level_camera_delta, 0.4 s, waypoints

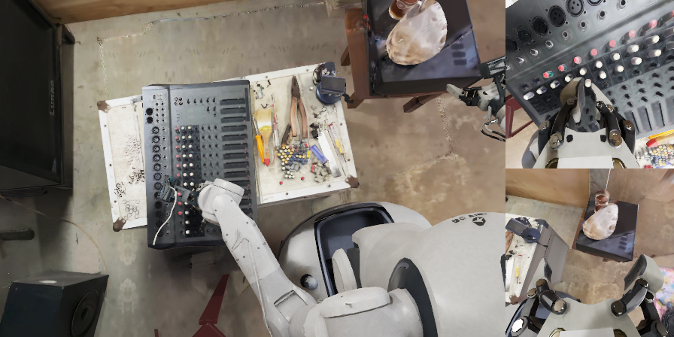R 564 1038 372, -27 57 78, 94 -2 34, 126. L -168 1222 80, -41 90 15, 34 -1 94, 8. Camera 1275, 0 99 13, 100 0 0

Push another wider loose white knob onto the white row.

L500507500500500500492
